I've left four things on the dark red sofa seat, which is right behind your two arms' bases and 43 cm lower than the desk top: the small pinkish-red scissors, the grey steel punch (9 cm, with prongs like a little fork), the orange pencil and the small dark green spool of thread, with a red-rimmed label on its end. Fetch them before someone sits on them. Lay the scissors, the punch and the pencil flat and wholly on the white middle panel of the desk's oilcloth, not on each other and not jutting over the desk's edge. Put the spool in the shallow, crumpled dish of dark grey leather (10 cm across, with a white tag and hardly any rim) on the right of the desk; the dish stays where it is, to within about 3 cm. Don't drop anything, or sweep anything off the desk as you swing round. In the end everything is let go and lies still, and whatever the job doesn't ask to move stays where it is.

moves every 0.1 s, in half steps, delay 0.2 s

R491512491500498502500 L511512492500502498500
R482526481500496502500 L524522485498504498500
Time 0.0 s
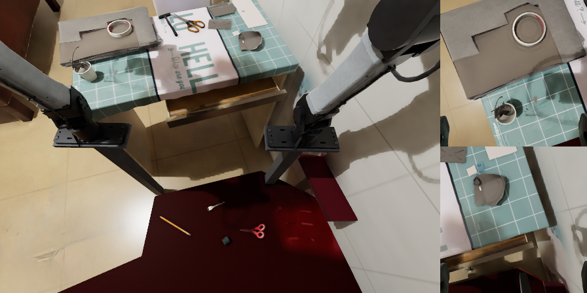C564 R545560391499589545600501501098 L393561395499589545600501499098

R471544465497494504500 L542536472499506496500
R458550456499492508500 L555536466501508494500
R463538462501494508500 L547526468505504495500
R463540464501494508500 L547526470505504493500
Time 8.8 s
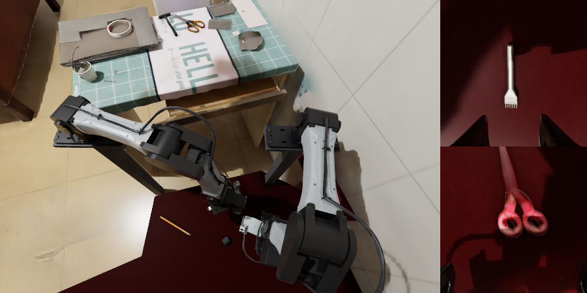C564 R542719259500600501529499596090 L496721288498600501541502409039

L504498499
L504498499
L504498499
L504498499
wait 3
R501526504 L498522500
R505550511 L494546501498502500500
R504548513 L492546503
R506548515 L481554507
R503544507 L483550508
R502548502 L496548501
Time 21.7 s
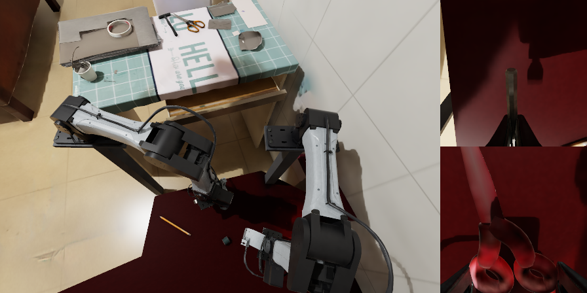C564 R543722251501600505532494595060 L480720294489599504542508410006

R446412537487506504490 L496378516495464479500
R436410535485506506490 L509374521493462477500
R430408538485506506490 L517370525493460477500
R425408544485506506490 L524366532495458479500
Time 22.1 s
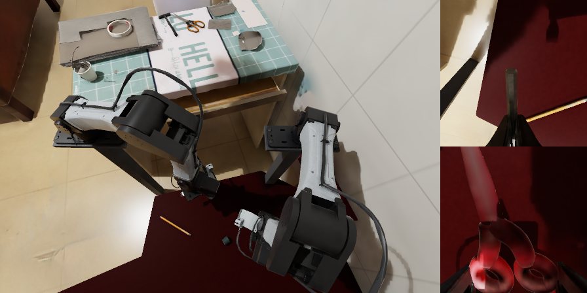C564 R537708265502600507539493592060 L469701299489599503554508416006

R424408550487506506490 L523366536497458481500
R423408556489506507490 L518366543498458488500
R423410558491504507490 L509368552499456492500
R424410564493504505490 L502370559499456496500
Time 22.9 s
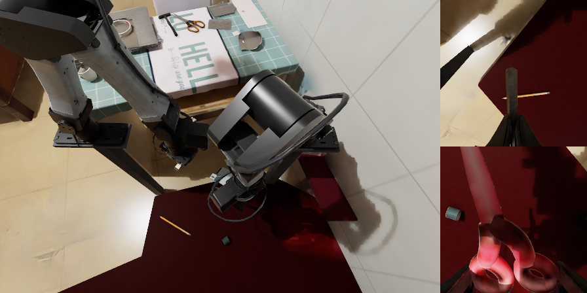C564 R515680290499600499557501582060 L468658315500600499584499445006

R465406592503502496490 L458386579499460506500
R480402594503502494490 L452392582499462504500
R491400594501504492490 L449394586500462502500
R501396593501504492490 L447402589500466500500
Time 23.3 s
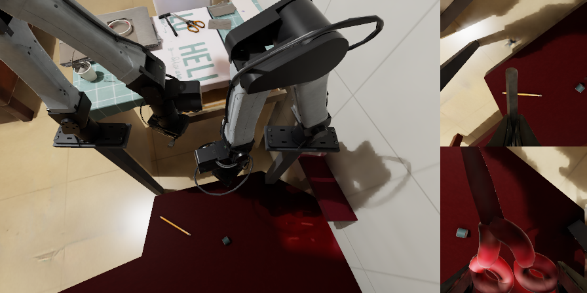C564 R506666306497600500565502576060 L463641329499600499594500466006

R505394592499504494490 L442408593500470500500
R513404579499500494490 L452424582500478498500
R519416567499500494490 L462436571500486498500
R522426558499498494490 L473448565503490496500
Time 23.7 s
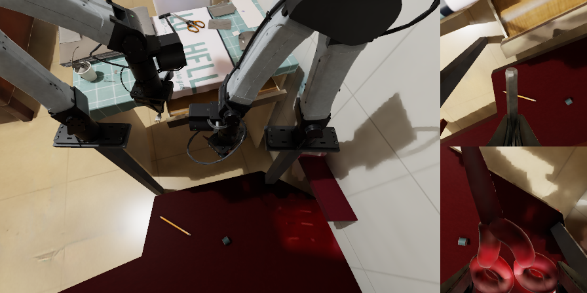C564 R504650322497600501572501569060 L452627344498600498599502489006

R520428555499498496490 L478452568503492494500
R516426561498500500490 L485454577505490493500
R511426562498500502490 L490456581507492491500
R511428564500500502490 L502464587507492491500
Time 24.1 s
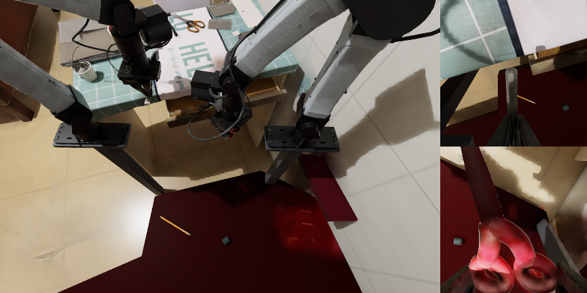C564 R508641333501600500575499566060 L445622354496600496600504500006

R509430564500500502490 L507474590505494495500
R506432568500500502490 L519486592505494495500
R504434571499500504490 L531490593507494493500
R499438575499498504490 L542500589509492493500
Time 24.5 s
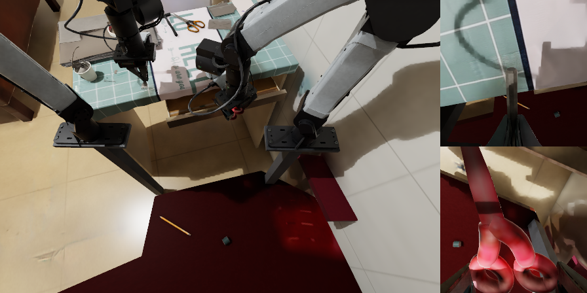C564 R511632344502600500579499561060 L442618366497600495600504509006

R497446574499498504490 L552506590509492491500
R491456576498498502490 L556520587511490492500
R485462577498498502490 L557530583514488490500
R477466579500500502490 L547532567514490490500
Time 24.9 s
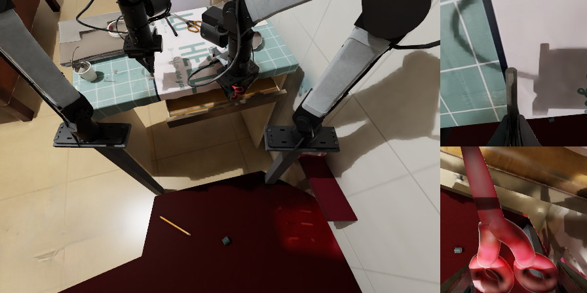C564 R512624357501600500582499557060 L445621376495600493599505512006

R470470581 L539530554514490490500
R466476582499500504490 L532524545514492490500
R464482582499502504490 L527524538514492490500
R460488581 L522520531514494490500
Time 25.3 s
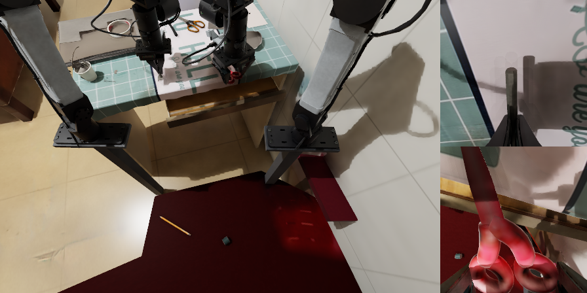C564 R509621371502600500584499555060 L449628381495600493599506515006

R458492579501502504490 L518520527511494492500
R460502571 L517510525509496493500
R463506559501502504490 L516504527509496493500
R469508548 L515500524509496493500
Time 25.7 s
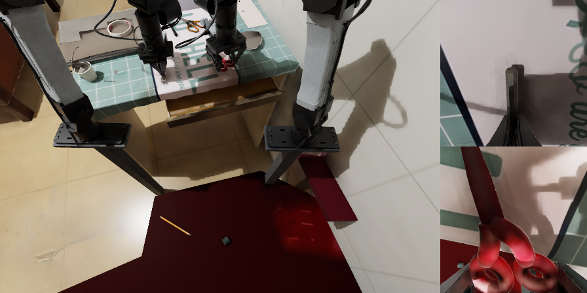C564 R503622384502600499585499552060 L450631382497600495599504516006

R477498533 L515500522509496493500
R482500524503500507490 L515500522509496493500
R485504518503500507490 L513498522507496495500
R483508518503500507490 L512498518507496495500
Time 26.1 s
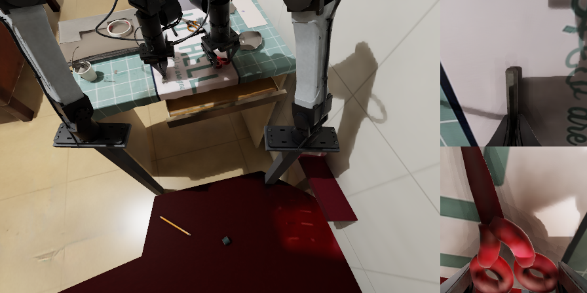C564 R500626390503600498586498551060 L451631383498600496599503516006

R483512518503500507490 L508498513505496497500
R486512516503500507490 L507498511
R486510514505500507490 L505498509
R488508512503500507490 L503498505
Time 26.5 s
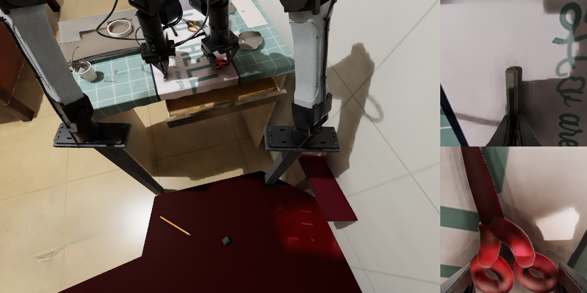C564 R500629391503600498586498551060 L452632385499600498598501518006

R491510509503500507490 L503498505
R491512509501500506490 L503498505
R491508507501500506490 L501498504
R491504509501500506490
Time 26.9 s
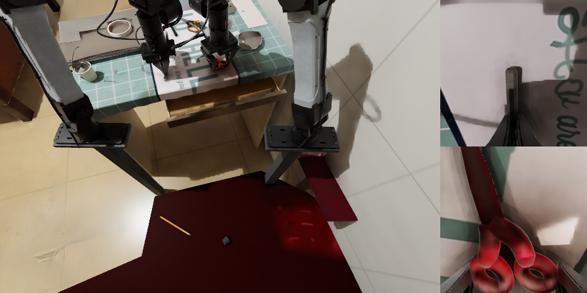C564 R499630391503600499586498551060 L452632385500600498598501518006

R491502507
R491502505
R491502505
R491502505
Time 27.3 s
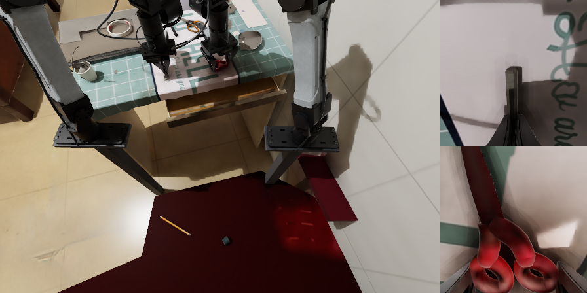C564 R499631392502600499586499551060 L452632385500600499598500519006

R493502503
R493500503
R496500501
R496500499
hold
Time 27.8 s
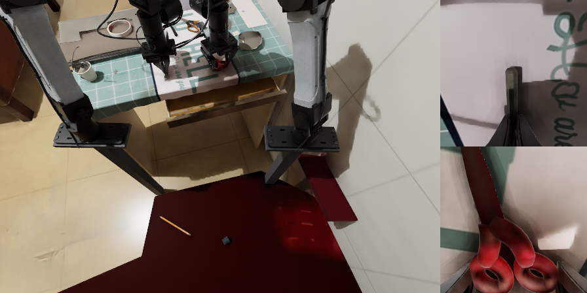C564 R499631393501600500586499551060 L452632385500600499598500519006

hold
R498500500500498500518 L500498498500502500518
R498498500500498500518 L500498498500502500518
R498498500500498500513 L500498498500502500511
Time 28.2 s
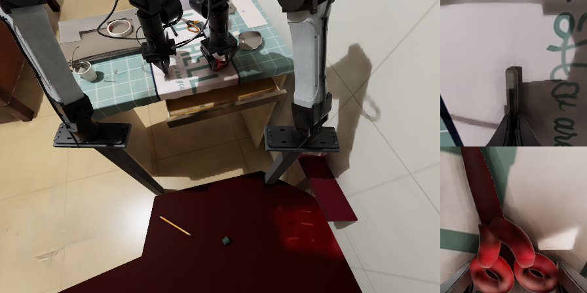C564 R499631393501600500586500551062 L452632385500600499598500519009

hold
hold
hold
hold
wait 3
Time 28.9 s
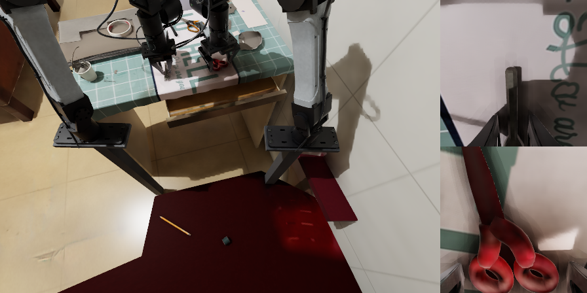C564 R499631393500600500586500551076 L452632385500600499598500518023

R500480500 L500486500
R500462500 L500474500
R505444482502496500500 L500468502
R510434461502492500500 L500466500
R516440434502488500500 L499470496
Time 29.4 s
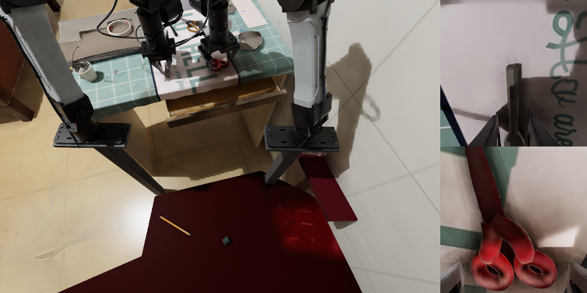C564 R498630393501600499586500551076 L452630385500600498598501518023

R517448411502484502500 L499472494500504500500
R518470402502480500500 L499474490500506500500
R520486402500480500500 L500476488500508500500
R515498407502480502500 L500478484502508500500
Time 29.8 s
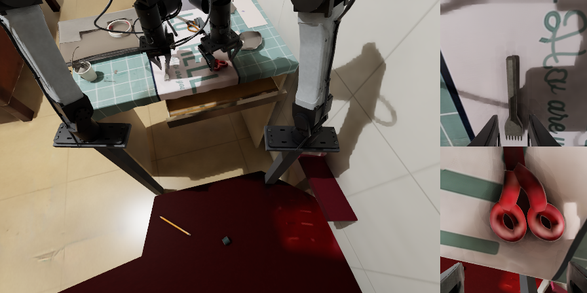C564 R500623384501600499583500556076 L452626385500600498598501517023

R510502415505480505500 L503480480502508500500
R505508420507478507500 L503482478502510500500
R503512424507478509500 L501486476500510500500
R500520427507478509496 L498492473500508500500
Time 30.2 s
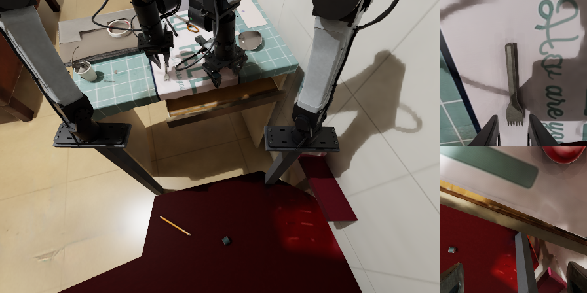C564 R504625367504600497575499566076 L453623384500600499599500514023

R498524429507478509500 L496496471500508502500
R496530431507478511500 L497500467500508502500
R494534432507478511500 L497502467498510502500
R493538434507478511500 L497502449500516502500
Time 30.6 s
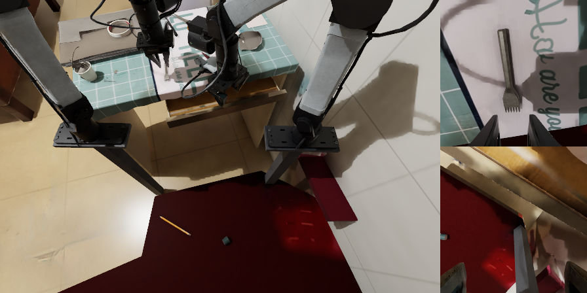C564 R506630354505600497565499576073 L454621381501600500600499509023

R489542436506480513500 L497502433500522502500
R488544440506480513494 L502504415500528502500
R486546441506480513494 L504508414502530500500
R482550443504480513500 L503516411502532502500
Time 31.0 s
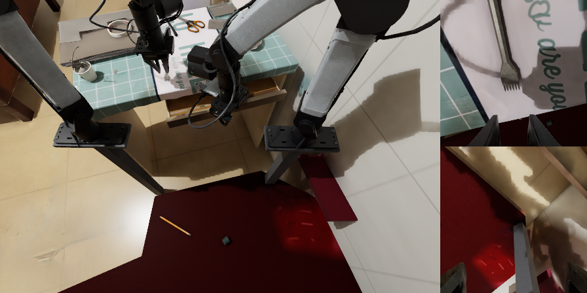C564 R507638342506600498552499585072 L454620373501600500600499500023

R484556441504478513500 L502522413502532500500
R488562442503478510500 L507528420502532498500
R488560440503478510500 L509532423504532499500
R484560441503478510495 L511538425505532497500
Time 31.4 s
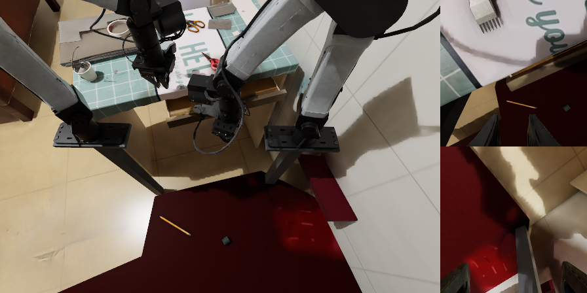C564 R507647331505600499538499592068 L455621358500600499598500481023

R482560439500478512495 L510542427505532497500
R482560439500478512500 L510546433505530495505
R485558437500480512500 L513550435505530495505
R483556435500478512500 L513556437503528494500
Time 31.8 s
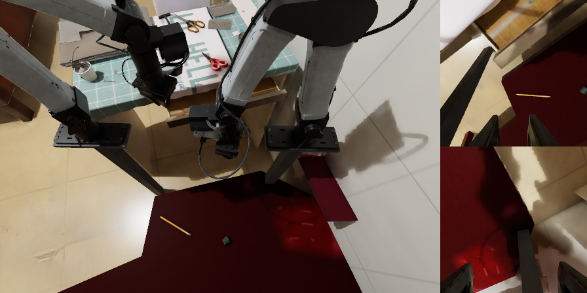C564 R507657321505600500523499597063 L456627344499600499592500460024

R483556435498478512500 L515560439503528492500
R485556435498480512495 L512566441503528494500
R481554433498480512495 L510572443503530494500
R474552428496480514500 L510574445503530494500
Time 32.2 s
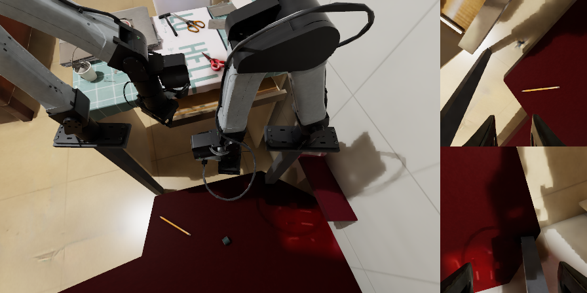C564 R508667311505600501507499600062 L458634332501600500582499442028

R472550425496478514500 L510576447503530494500
R476550426496480512500 L510576447503530492505
R482550425497480510500 L510578447503532492505
R484550425497480508500 L510576447501534490500
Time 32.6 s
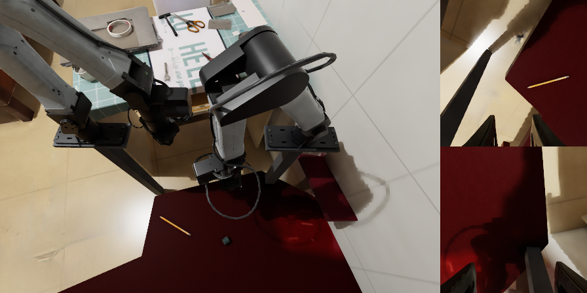C564 R507677300504600502491499600059 L458644322500600500569500428029

R488550426497480508500 L510576447501534490500
R490548428497480506500 L509576449501536490500
R492548428497482506500 L507576449501536490500
R494548428497482506500 L505576448501536490500
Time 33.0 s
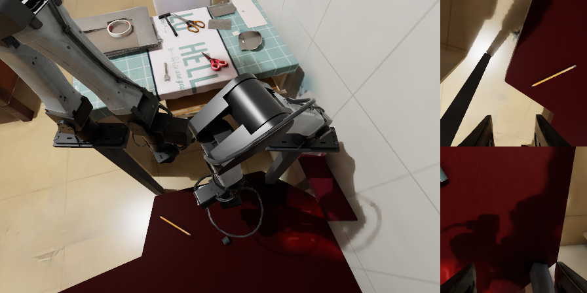C564 R506687288502600501476499597059 L457656313501600501554500416032

R494548426497482504500 L503576448499536490500
R498548429497482504500 L501574448499536492500
R498548429500482502500 L504574446499536492500
R503548434500484500500 L508570443499536490500
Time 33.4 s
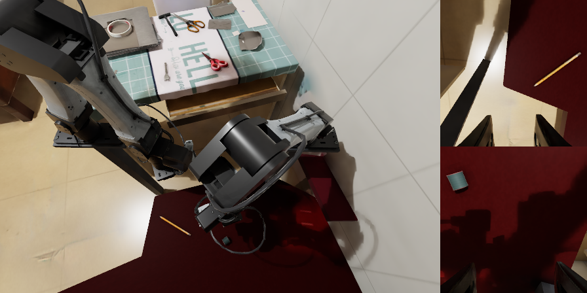C564 R505696276500600500464500593059 L457667304502600501535500406032

R507550436502484498500 L510570441498536488500
R510552443502484498500 L506570442497534490500
R512554445505484497500 L500572443497534492500
R511556449505484497500 L498572443499534492500
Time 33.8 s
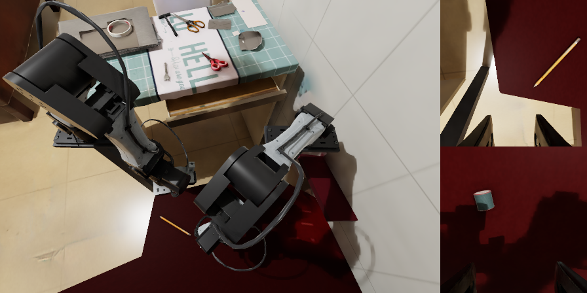C564 R503705263499600498454501589059 L456679295503600500516500401032

R511558451505484497500 L494570445499536492500
R511548463505488497500 L492570446499536494500
R514540476505490497500 L489570448501534494500
R515520494505494497500 L487570450501534496500
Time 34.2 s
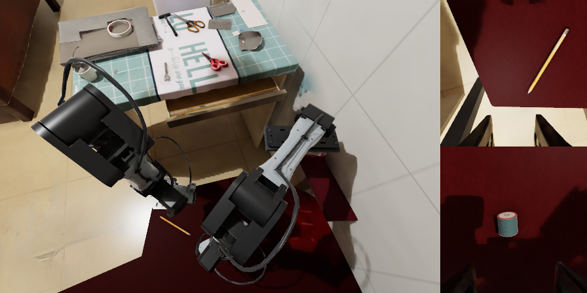C564 R502715252498600498446501584059 L456690284506600499496499400032

R514508502505496497500 L483570451501534496500
R511500506 L480572455503534496500
R510498503 L479570463503530496500
R508498503 L481554479502522498500
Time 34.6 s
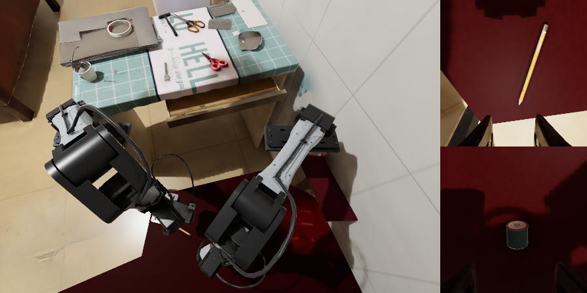C564 R503719250499600499444501583059 L455700274507600497478498403032

R510500503 L483546490502518498500
R508500503 L485544494504516499500
R506500503 L485544494504516499500
R504500503 L482542497504514501500
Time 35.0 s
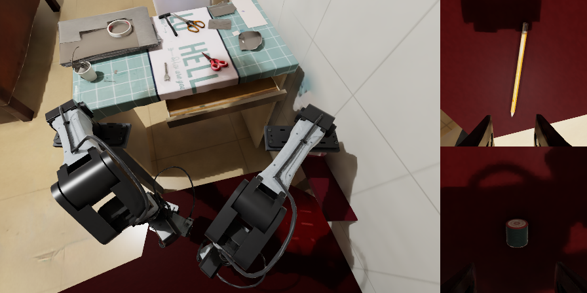C564 R503719250500600500444500583059 L453708268508600496465499406032

R504500503 L479534503504512501500
L483532508504510501500
L480530509504508501500
L482530512504508501500
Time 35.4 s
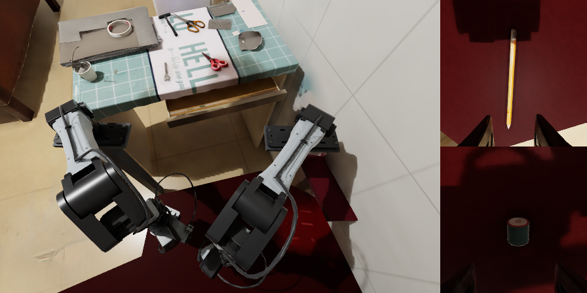C564 R504719250500600500443500582059 L453712264509599495459499409032

L482530512504508501500
L482530512504508501500
L482524514504506501500
L483518518
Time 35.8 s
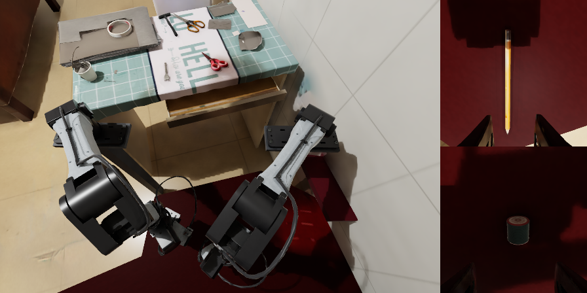C564 R504719250500600500443500582059 L453715263509599495456499410032

L483516520
L485516520
L485516520
L485516520
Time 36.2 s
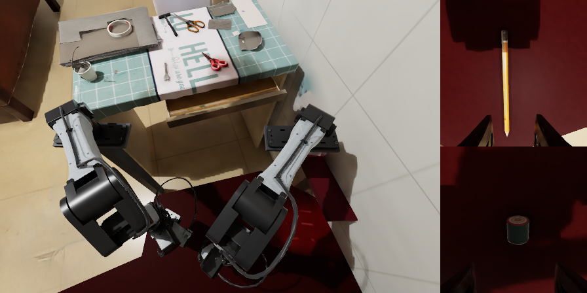C564 R504719250500600500443500582059 L453716262509599495454499411032

L485512518
L490506513
L495502505
hold
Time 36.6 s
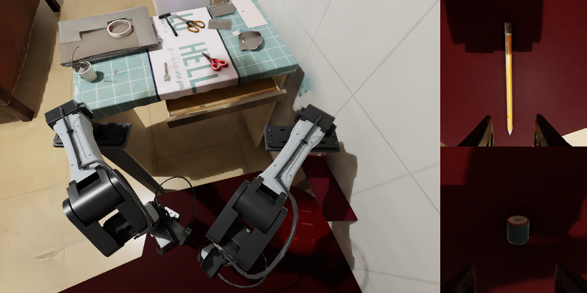C564 R504719250500600500443500582059 L451717264508600496454500411032

hold
hold
hold
R501524504 L497522506
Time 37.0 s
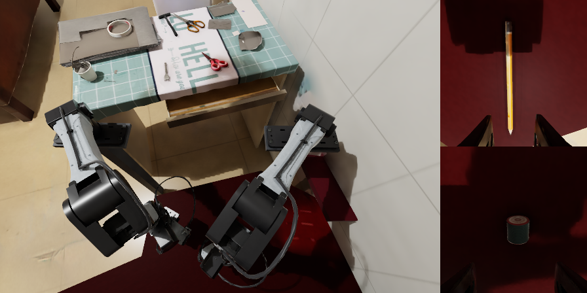C564 R504719250500600500443500582059 L451717264509600496454500411032

R507548511 L495542507
R506572513 L497558510
R506580513 L499560504500502500500
R498554502 L507538497
R489536490495500505500 L512534490
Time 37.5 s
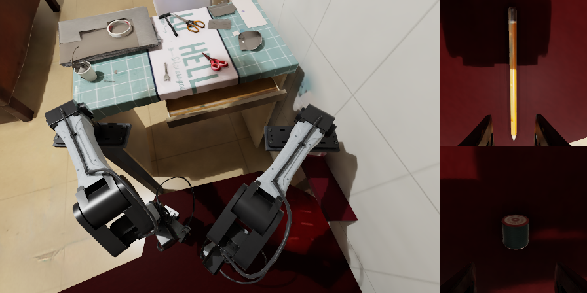C564 R507726253502600502443499582059 L449725267507600498454501411032

R482526481493500505500 L512532490
R481526479493500505500 L512534490
R488526488495500503500 L507532495
R494522497 L507526497
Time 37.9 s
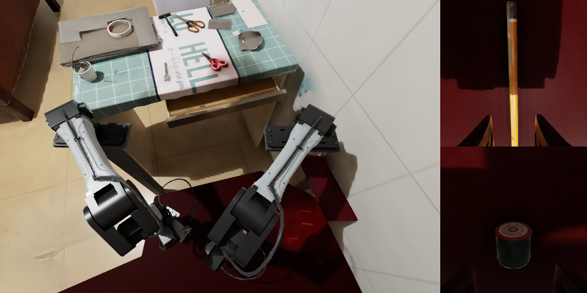C564 R507733254502600502443499582059 L449731267508600497453501412032

R494520497 L507522495
R495516495 L509516495
R493512493 L507514495
R493510495 L507514495
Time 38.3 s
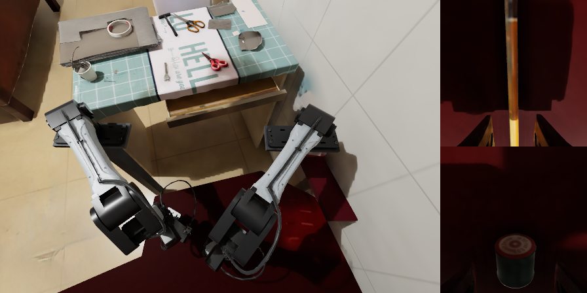C564 R507736253501600501443500582059 L449736267508600497453501412033

R493510495 L507516495
R494510497 L507510497
R496508497 L504508499
R496506497 L504506499
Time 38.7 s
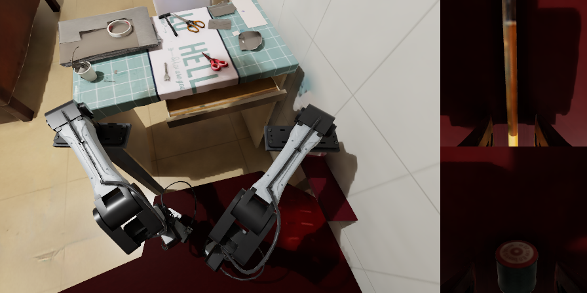C564 R506737253501600501443500582059 L449739266509600496452501412033

R494504497 L507504497
R494504497 L507502497
R496504497 L507502497
R496502497 L507502497
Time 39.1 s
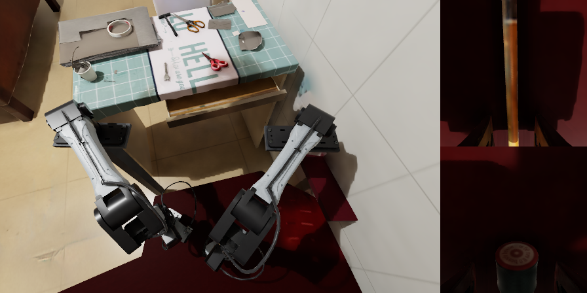C564 R506737253501600501443500582059 L449739267509600496452501412033

L505502497
L505502497
L505502497
L505502497
L505502497
L505502497
L505502497
L505502497
L505502497
R500500500500500500460 L505502497500500500473
R500500500500500500460 L505502497500500500473
